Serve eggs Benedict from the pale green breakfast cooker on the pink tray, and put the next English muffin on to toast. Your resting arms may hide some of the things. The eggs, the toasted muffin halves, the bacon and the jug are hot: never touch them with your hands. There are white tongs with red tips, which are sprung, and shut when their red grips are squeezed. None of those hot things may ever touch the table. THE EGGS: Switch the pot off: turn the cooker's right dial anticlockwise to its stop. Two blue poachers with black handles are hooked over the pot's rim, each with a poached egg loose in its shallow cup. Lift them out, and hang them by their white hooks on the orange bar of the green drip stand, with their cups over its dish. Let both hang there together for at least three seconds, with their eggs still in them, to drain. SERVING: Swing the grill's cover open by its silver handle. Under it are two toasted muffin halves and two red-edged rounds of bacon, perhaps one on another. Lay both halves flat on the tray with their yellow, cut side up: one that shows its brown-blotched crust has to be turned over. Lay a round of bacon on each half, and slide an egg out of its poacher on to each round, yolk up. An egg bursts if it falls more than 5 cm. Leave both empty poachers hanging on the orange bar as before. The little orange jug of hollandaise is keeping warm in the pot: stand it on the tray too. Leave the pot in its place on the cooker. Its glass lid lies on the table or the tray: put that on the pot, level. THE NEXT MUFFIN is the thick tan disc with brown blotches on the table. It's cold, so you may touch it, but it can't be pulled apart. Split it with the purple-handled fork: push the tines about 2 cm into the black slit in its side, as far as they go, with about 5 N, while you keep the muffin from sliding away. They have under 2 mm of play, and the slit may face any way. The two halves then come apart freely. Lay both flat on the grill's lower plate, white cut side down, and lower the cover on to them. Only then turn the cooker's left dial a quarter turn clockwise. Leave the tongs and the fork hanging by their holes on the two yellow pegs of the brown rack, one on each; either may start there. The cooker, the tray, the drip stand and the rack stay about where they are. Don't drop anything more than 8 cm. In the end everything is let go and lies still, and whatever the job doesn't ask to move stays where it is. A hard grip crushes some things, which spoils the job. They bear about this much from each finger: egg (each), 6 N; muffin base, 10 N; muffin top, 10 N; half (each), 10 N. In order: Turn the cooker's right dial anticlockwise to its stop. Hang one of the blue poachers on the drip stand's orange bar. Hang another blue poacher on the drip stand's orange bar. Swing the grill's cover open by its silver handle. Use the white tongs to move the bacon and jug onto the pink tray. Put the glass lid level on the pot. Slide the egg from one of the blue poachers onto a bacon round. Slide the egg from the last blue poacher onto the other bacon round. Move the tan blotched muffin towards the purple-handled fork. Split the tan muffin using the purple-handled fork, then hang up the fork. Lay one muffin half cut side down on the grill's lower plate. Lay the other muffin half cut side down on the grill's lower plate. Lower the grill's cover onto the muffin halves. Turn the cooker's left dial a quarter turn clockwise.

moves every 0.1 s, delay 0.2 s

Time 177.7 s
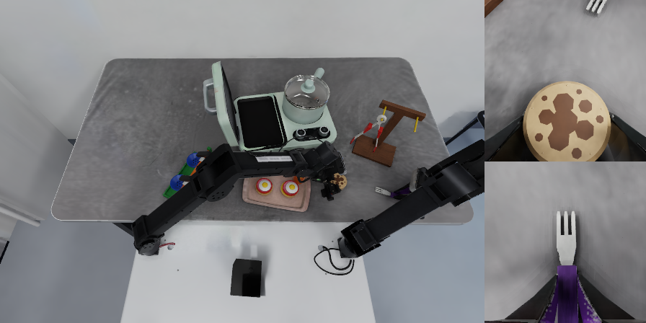C561 R626716334449583522541501591016 L580716346571571504506501400060

R500491501
R500483500
R499476500
R498475499
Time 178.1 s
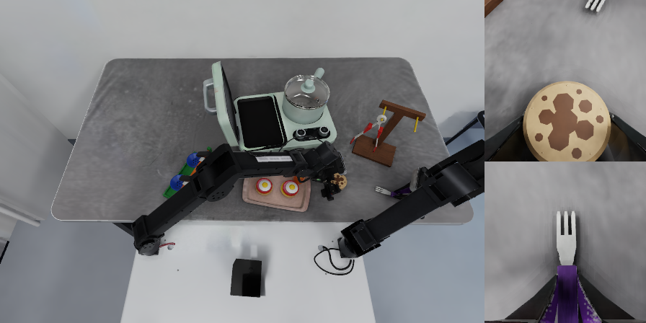C561 R626713334449583523541500591016 L580716346571571504506501400060

R498484499
R499493499
R499498499
hold
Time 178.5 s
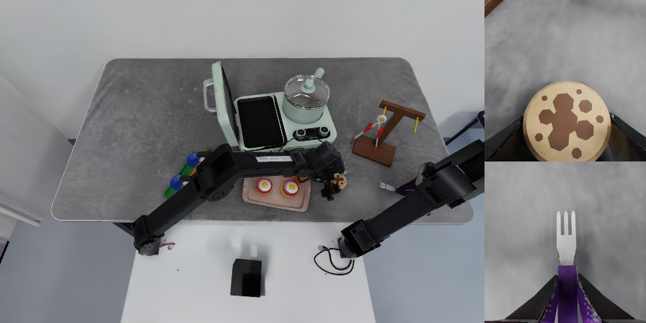C561 R626707334449583523542500591015 L580716346571571504506501400060

hold
R486503502500496500490
R472507505500493500490
R463511508500490499490
R463513509500490498490
